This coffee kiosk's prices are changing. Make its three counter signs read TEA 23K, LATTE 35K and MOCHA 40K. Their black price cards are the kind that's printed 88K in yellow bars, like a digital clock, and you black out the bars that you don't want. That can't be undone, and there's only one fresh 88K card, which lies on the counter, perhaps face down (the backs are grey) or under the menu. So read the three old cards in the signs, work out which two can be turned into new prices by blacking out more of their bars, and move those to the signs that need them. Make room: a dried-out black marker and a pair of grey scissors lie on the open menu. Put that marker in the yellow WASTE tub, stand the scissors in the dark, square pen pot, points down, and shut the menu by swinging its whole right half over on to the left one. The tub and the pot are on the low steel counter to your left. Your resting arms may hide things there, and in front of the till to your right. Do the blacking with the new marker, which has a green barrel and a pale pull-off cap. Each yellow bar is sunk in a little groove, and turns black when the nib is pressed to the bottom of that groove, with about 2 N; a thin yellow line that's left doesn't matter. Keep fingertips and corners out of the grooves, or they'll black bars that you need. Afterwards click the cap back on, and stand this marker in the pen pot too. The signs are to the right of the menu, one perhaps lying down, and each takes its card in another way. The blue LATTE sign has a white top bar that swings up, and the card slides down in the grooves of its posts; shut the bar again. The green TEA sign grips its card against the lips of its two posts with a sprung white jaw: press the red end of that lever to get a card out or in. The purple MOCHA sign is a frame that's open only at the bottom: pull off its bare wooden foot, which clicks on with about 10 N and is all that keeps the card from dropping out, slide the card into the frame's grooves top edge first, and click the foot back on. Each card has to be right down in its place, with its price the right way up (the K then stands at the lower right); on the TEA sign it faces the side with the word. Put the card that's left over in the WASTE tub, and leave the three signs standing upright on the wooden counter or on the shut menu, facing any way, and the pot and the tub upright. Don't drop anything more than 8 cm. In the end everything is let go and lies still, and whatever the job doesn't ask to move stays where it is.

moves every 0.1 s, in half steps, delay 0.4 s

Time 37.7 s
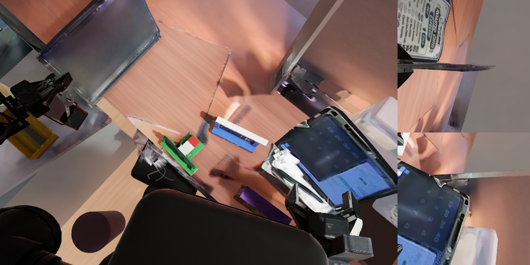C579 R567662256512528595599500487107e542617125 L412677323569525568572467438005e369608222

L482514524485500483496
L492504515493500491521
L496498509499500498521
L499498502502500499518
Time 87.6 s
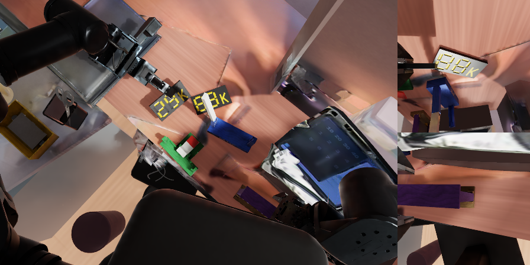C579 R543679237486598510442500419054e619597217 L478697316571561465543423454007e404614286

L499526496498500501515e513522494
L499510498498500501515e505514495
L504498501499498498513
L502500499499500498505
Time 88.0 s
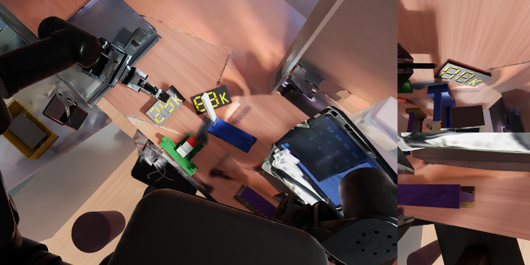C579 R543679237486598510442500419054e619597217 L474704315577554467542417462007e404619283

hold
hold
hold
L487492506
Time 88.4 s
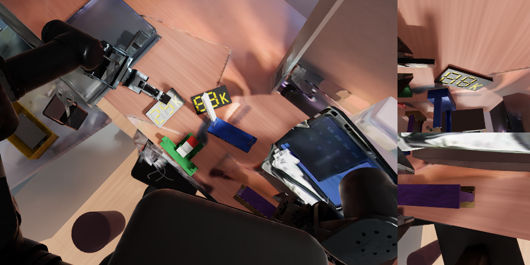C579 R543679237486598510442500419054e619597217 L474707314577554466542417463020e406621282

L474482511
L464476518
L464474518
L478484510
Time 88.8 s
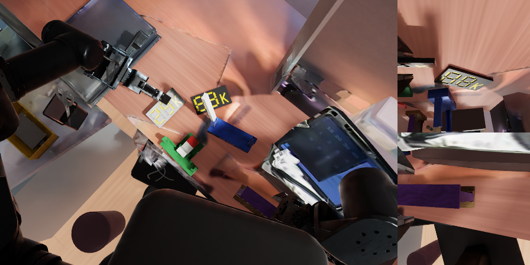C579 R543679237486598510442500419054e619597217 L474706314577554466542417463021e405621282

L493494504
hold
hold
hold
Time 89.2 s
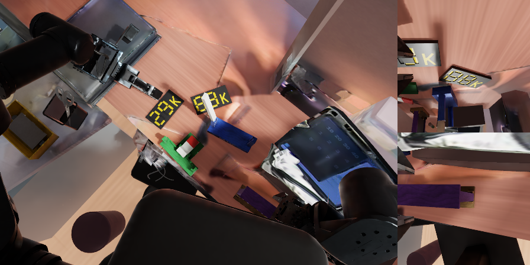C579 R543679237486598510442500419054e619597217 L468702317577554466542417463021e403618283

L500480494504498501500
L499460488508498500500
L483458482520490484512
L472468474531484471512
L455496458534480466509
L458510453537478461500
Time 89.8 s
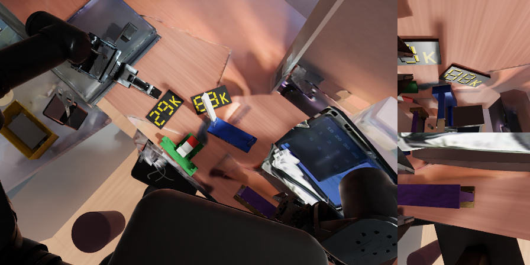C579 R543679237486598510442500419054e619597217 L468700317577555468542418462021e399616280

L466516445530482475500
L478514442522484490500
L491500451523486492500
L489500451523486492500
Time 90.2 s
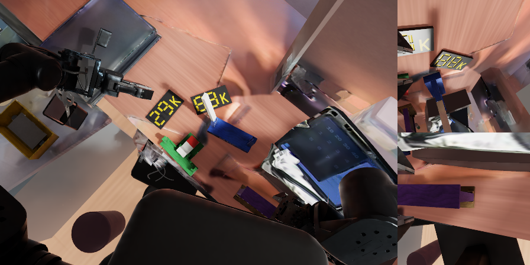C579 R543679237486598510442500419054e619597217 L464693314591540491529422445033e384612268

L491494430532478497500
L497486407540470501500
L501486398532474504500
L503488412524480506500
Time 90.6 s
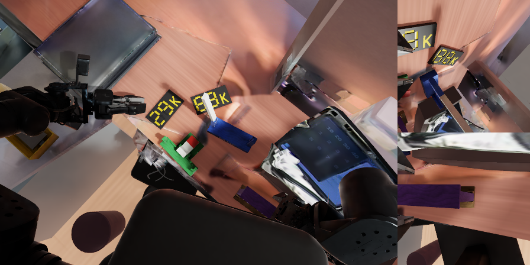C579 R543679237486598510442500419054e619597217 L460694306595530510529431433033e377609258

L503486437521482507500
L504488447519484507500
L505486451518486505500
L504486453518488505500
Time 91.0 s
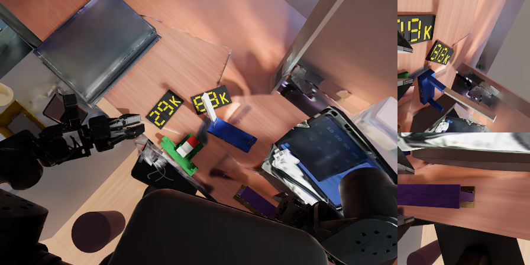C579 R543679237486598510442500419054e619597217 L460690292590526535543453423033e373608251

L503482451519486509500
L501476452520486511500e494500477
L503474451522486511500e494498477
L499476452522484513500
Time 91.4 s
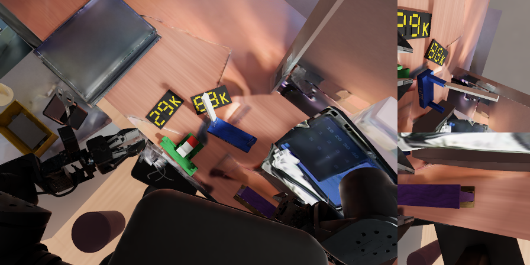C579 R543679237486598510442500419054e619597217 L461687282584524549555468423033e372609248

L495454454523488525500
L490432457527490536500
L491438474520494528500
L495458483509496516500
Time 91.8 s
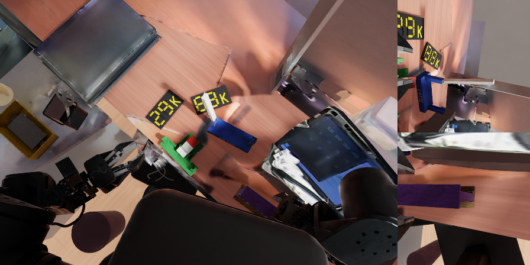C579 R543679237486598510442500419054e619597217 L461682273576521562565486425033e371609245

L497482490505498509500
L500492494
hold
hold
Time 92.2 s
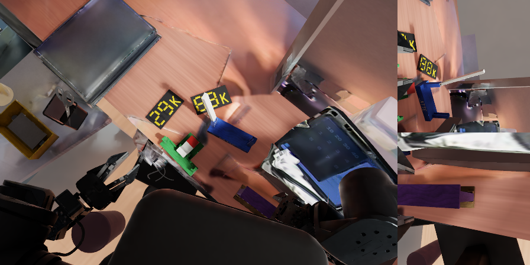C579 R543679237486598510442500419054e619597217 L459671266567525570570512430033e369600246

hold
R499516502
R499530502500502500500
R496542499
R494546500498502501500
R491544498
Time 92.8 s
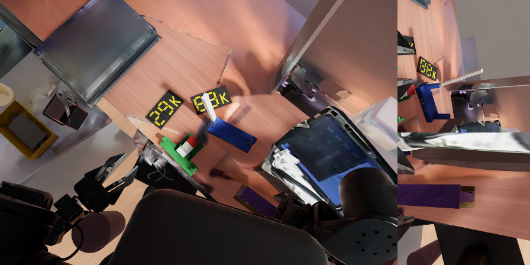C579 R543680238486598511442500419054e619597217 L459670265566525571570514430033e369598247

R491540498
R493524496498500501460
R497508497498500501460
R498502499498500501460
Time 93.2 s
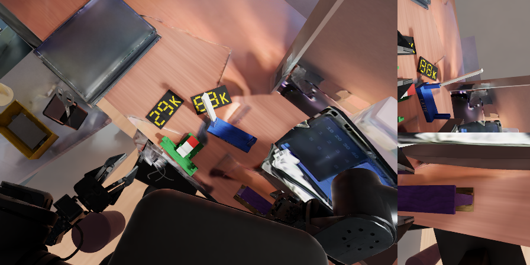C579 R543687239486598512440501420054e618601218 L459670265566525571570514430033e369598247

R498500501498500501467
R500500500500500500467
R500500500500500500467
R498500499
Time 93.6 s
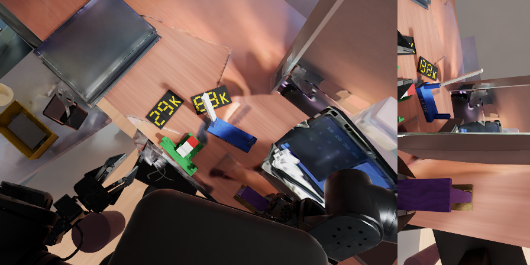C579 R542691239486598511440500420034e617603219 L459670265566525571570514430033e369598247

R498500501
R500500500
hold
R500482500
R500462500
